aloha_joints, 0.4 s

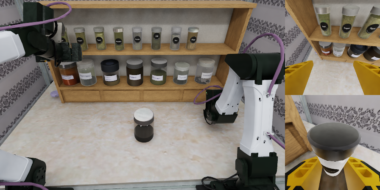R joints -1 118 32 56 51 21, 377 -433 26, 55 -77 -31, -80 -60 6, 43. L joints -6 67 66 -28 -12 -7, 373 283 307, 87 9 -48, 9 -100 -1, 92. Camera -229 12 530, 82 -3 -57, -4 -100 0
[-0.101, 1.175, 1.160, -0.490, -0.211, -0.120, 0.99, -0.013, 2.053, 0.560, 0.977, 0.882, 0.361, 0.46]

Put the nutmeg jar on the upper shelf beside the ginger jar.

[-0.101, 1.175, 1.160, -0.490, -0.211, -0.120, 1.00, -0.025, 1.392, 0.534, 0.400, 0.413, 0.104, 0.00]
